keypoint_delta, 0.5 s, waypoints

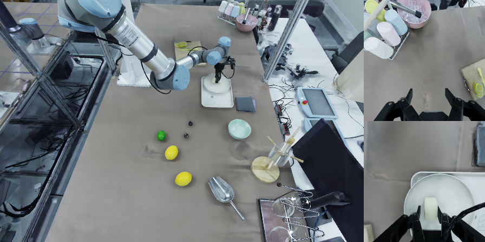R 259 969 1056, 0 100 1, -4 1 -100, 47. L 218 778 1874, 7 99 -13, -28 -11 -95, 88. Camera 1005, 0 82 57, 100 0 0

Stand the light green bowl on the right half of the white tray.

R510438402494503461513495500
